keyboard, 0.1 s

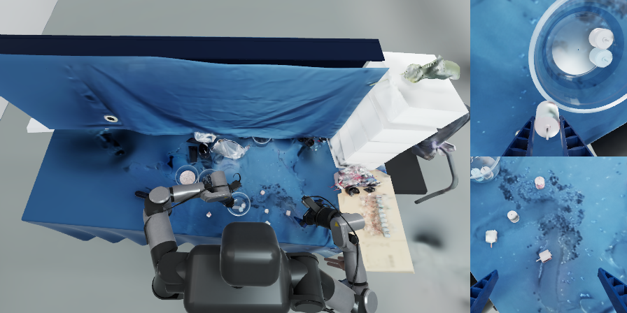R 337 1163 191, -37 87 34, 69 1 73, 101. L -56 1261 245, 5 100 -5, 76 -7 -65, 23. Camera 1363, 0 92 38, 100 0 0

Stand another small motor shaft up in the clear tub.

L> d17 s12 k1 e3 l2 x11
